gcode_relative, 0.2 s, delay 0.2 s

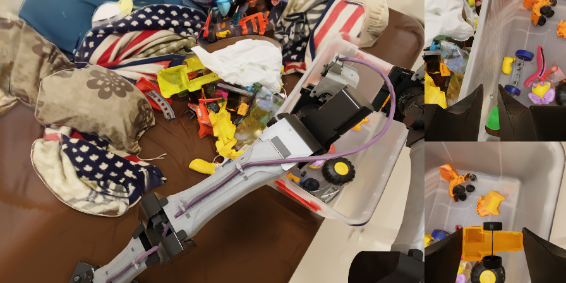R 594 -303 208, 78 -9 -62, -13 -99 -1, 67. L 503 -100 219, 84 -2 -54, -12 -98 -14, 17. Camera 145 2 770, 38 12 -92, 29 -96 -1

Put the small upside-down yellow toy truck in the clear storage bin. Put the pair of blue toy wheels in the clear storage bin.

T1 G91 G1 X-0.3 Y7.0 Z-19.3 A0.0 B0.2 C-2.9 S27.3
T2 G91 G1 X0.5 Y28.3 Z-4.4 A-0.7 B0.6 C3.5 S16.8
